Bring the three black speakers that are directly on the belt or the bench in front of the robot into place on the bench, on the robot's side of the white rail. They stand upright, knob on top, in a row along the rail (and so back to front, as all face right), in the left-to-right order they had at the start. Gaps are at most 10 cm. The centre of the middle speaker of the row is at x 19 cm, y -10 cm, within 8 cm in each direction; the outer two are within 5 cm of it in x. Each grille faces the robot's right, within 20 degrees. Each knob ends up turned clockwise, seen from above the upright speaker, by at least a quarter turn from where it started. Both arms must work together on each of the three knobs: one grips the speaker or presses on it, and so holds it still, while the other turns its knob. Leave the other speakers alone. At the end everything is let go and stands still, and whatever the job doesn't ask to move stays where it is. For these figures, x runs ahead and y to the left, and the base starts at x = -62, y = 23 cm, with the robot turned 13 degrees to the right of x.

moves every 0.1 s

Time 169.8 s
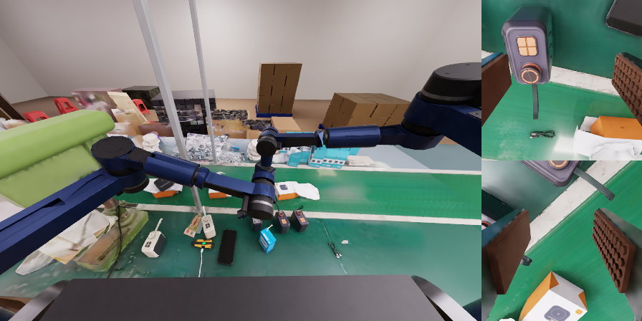C539 R527643358500600500429501570042 L512651333496597523402501480064 E500537

R502497502 L498497500
R500499500
hold
hold
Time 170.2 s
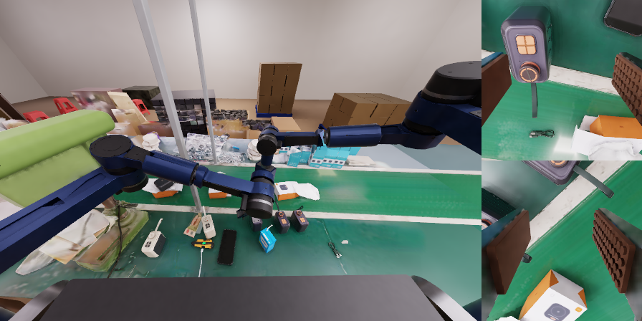C539 R527643358500600500429500570042 L512651333496597523402501480064 E500537

hold
hold
hold
hold
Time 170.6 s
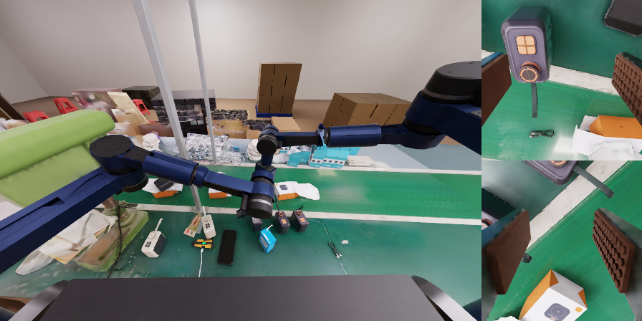C539 R527643358500600500429500570042 L512650333496597523402501480064 E500537

hold
hold
hold
hold
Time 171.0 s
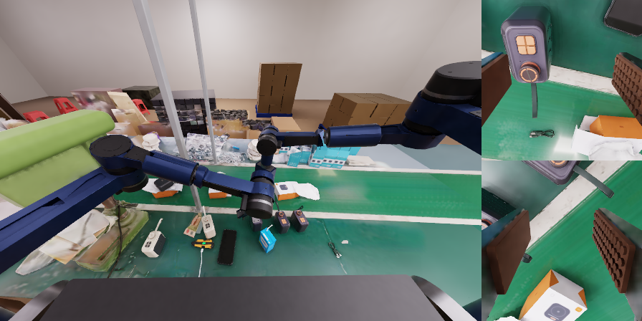C539 R528643358500600500429500570042 L512650333496597523402501480064 E500537

done
